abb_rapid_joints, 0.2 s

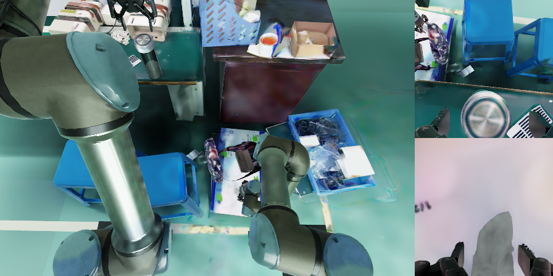R joints 76 33 89 -213 -82 -85, 285 -203 130, 4 13 -99, -95 31 0, 63. L joints -83 -128 -50 -102 92 2, 715 267 1035, -18 3 -98, -9 99 4, 88. Camera 71 7 1531, 40 1 -91, 1 -100 -1
T_ROB_R: MoveAbsJ [75.9,32.9,88.7,-213.2,-82.2,-85.5], vmax, fine, tool0;
T_ROB_R: g_MoveTo 63.4;
T_ROB_L: MoveAbsJ [-82.8,-127.9,-49.6,-102.5,92.2,1.6], vmax, fine, tool0;
T_ROB_L: g_MoveTo 87.6;

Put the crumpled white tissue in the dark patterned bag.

T_ROB_R: MoveAbsJ [76.0,33.2,88.3,-213.1,-82.2,-85.3], vmax, fine, tool0;
T_ROB_R: g_MoveTo 22.1;
